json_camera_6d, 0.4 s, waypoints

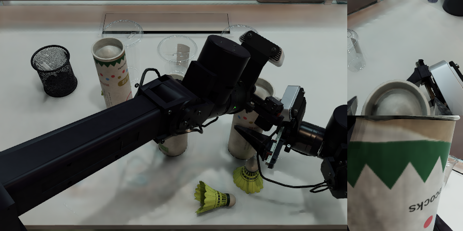R 148 2 724, -88 -35 31, 47 -72 51, 64. L 150 -49 652, 62 -16 77, 69 57 -44, 81. Camera 702, -1 -59 -81
{"right": {"position": [0.148, 0.002, 0.724], "rotation": [-0.050, -0.597, -0.801, 0.466, -0.723, 0.510], "gripper": 0.064}, "left": {"position": [0.150, -0.049, 0.652], "rotation": [0.372, -0.802, -0.467, 0.692, 0.575, -0.436], "gripper": 0.081}}

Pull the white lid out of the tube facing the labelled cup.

{"right": {"position": [0.147, 0.002, 0.724], "rotation": [-0.048, -0.598, -0.800, 0.468, -0.721, 0.511], "gripper": 0.023}, "left": {"position": [0.150, -0.050, 0.651], "rotation": [0.366, -0.800, -0.475, 0.689, 0.576, -0.440], "gripper": 0.082}}
